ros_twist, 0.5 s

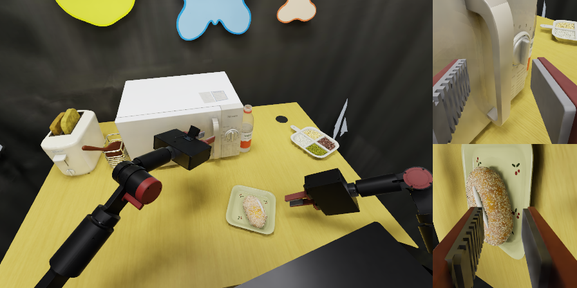R 337 -352 78, 45 63 -63, -36 -52 -78, 22. L 586 -168 192, 51 -80 -33, -84 -54 1, 35. Base. Head -20 43. Camera 102 -22 638, 68 -25 -69, -36 -93 -1

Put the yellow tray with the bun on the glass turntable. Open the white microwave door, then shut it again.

right_twist: {linear: {x: 0.023, y: 0.056, z: -0.103}, angular: {x: 0.01, y: 0.02, z: 0.00}}
right_gripper: {position: 0.020}
left_twist: {linear: {x: 0.040, y: -0.075, z: -0.038}, angular: {x: 0.01, y: -0.01, z: 0.00}}
left_gripper: {position: 0.025}
cmd_vel: {linear: {x: 0.000, y: 0.000}, angular: {z: 0.000}}
head: {pan: 0.00, tilt: 0.00}
